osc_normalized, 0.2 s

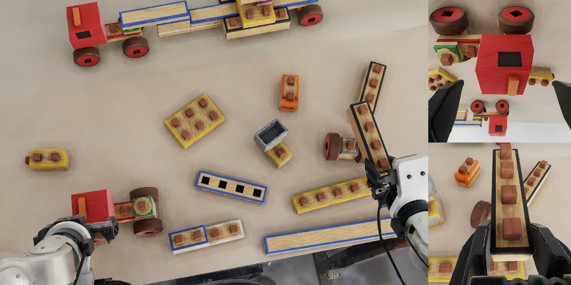R 279 -276 111, 85 13 -51, 15 -99 0, 31. L 216 199 142, 39 -2 -92, -2 100 -3, 80. Camera 70 17 929, 31 -3 -95, -10 -100 0

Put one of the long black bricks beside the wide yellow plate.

[0.011, 0.099, 0.006, 0.002, 0.007, 0.051, 1.00, 0.000, 0.000, 0.000, 0.000, 0.000, 0.000, -0.97]
